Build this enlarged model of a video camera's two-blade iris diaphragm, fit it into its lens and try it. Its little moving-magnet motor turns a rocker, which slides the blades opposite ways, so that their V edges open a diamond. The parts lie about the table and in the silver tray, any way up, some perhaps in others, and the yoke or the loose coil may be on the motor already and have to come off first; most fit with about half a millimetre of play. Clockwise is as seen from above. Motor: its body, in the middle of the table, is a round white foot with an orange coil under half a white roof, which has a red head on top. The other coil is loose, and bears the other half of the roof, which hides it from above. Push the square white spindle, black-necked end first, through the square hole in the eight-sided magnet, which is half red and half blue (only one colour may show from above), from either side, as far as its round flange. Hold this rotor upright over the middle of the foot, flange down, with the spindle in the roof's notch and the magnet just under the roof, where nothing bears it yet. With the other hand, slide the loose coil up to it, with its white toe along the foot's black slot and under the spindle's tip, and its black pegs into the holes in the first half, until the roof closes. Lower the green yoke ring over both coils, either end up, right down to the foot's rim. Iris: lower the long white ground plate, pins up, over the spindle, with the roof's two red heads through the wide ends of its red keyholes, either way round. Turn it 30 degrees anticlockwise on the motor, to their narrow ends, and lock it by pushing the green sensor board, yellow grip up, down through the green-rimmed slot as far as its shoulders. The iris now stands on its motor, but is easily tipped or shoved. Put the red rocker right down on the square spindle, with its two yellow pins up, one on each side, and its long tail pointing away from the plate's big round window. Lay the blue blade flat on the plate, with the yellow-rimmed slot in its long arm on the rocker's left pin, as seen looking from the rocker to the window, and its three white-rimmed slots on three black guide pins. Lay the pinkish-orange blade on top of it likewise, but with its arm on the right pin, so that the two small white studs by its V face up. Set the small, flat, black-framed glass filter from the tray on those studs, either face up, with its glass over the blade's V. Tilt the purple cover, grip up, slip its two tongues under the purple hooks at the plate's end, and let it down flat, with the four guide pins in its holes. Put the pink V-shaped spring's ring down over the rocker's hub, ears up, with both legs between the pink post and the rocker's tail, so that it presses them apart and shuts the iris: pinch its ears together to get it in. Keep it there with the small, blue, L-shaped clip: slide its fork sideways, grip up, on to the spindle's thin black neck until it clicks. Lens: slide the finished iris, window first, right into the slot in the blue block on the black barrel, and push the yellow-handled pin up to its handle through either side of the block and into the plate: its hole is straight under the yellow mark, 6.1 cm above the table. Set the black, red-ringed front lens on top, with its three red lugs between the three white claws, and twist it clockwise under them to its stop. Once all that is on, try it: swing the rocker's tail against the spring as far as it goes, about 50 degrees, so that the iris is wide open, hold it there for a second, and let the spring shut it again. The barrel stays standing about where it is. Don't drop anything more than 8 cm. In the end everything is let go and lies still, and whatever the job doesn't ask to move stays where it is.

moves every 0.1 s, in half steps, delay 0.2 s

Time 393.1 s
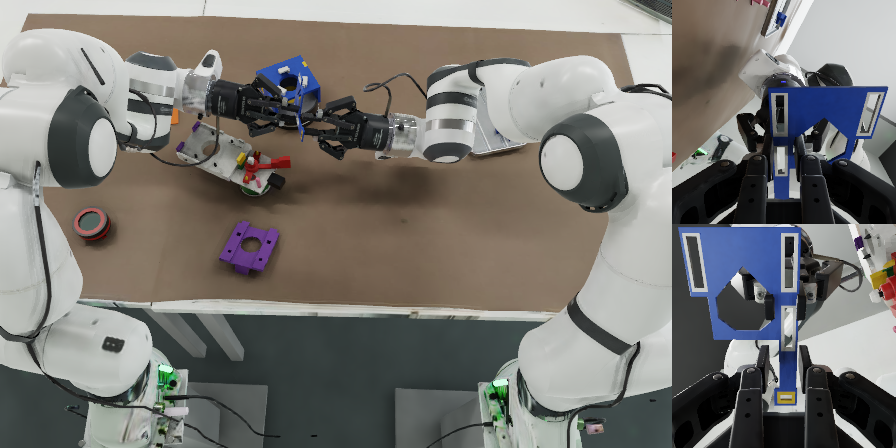C564 R487713408403477496482586453028e595638343 L485717416598510484517413547021e409631338

R599510480518502470500
R606498471527502459500
R609486462533502451500
R609478454536500448500
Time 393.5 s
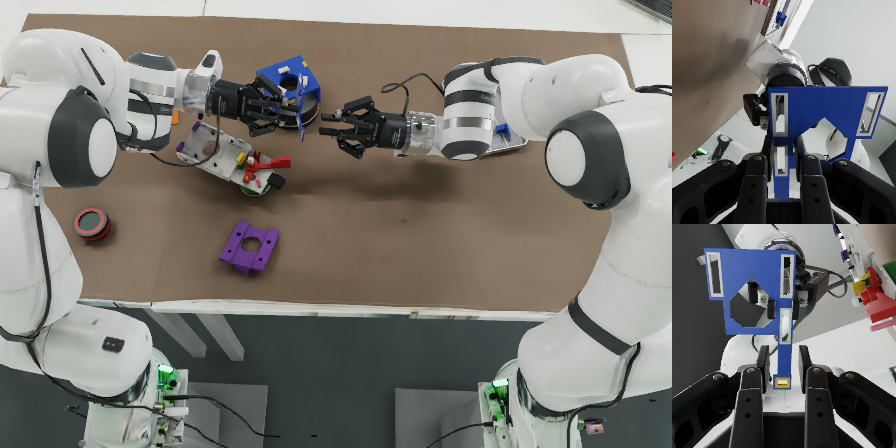C564 R498716410402483495487589456028e597636342 L485717416598510483517413547021e409631338

R610478449537500446500
R610482447534500446500 L479502493493500516490
R612486448534500446500 L459506487486500531490
R612490451533498448500 L441506480480498542490
